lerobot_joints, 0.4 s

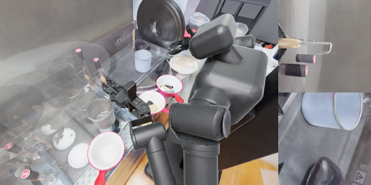R joints 24 -25 -49 -139 -6 53 64, 382 -425 381, 76 32 -56, 47 -87 13, 70. L joints 31 38 4 -159 37 20 32, 419 216 512, 100 -7 5, -7 -100 5, 14. Camera 35 453 951, 38 -51 -77, -80 -60 0
{"right_j1.pos": 24.1, "right_j2.pos": -25.5, "right_j3.pos": -48.5, "right_j4.pos": -139.2, "right_j5.pos": -5.7, "right_j6.pos": 53.0, "right_j7.pos": 64.2, "right_grip.pos": 64, "left_j1.pos": 31.1, "left_j2.pos": 38.3, "left_j3.pos": 4.5, "left_j4.pos": -158.6, "left_j5.pos": 37.4, "left_j6.pos": 19.7, "left_j7.pos": 32.5, "left_grip.pos": 13}

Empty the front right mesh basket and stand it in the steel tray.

{"right_j1.pos": 24.1, "right_j2.pos": -25.5, "right_j3.pos": -48.5, "right_j4.pos": -139.2, "right_j5.pos": -5.7, "right_j6.pos": 53.0, "right_j7.pos": 64.2, "right_grip.pos": 65, "left_j1.pos": 30.2, "left_j2.pos": 42.7, "left_j3.pos": 38.7, "left_j4.pos": -158.0, "left_j5.pos": 79.3, "left_j6.pos": 30.4, "left_j7.pos": 20.0, "left_grip.pos": 0}
